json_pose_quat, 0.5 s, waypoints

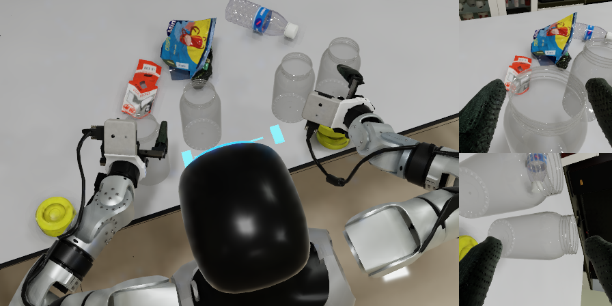R 357 -260 135, 92 -4 -39, 36 -34 87, 74. L 362 101 151, 90 -35 -24, -36 -93 2, 68. Camera -213 107 967, 50 -15 -85, -28 -96 0
{"right": {"position": [0.357, -0.260, 0.135], "rotation": [0.329, 0.690, 0.471, 0.440], "gripper": 0.074}, "left": {"position": [0.362, 0.101, 0.151], "rotation": [0.119, 0.775, -0.140, 0.605], "gripper": 0.068}}

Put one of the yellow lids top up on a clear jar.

{"right": {"position": [0.337, -0.270, 0.100], "rotation": [0.119, 0.887, 0.089, 0.437]}, "left": {"position": [0.357, 0.093, 0.148], "rotation": [0.120, 0.774, -0.141, 0.605], "gripper": 0.058}}
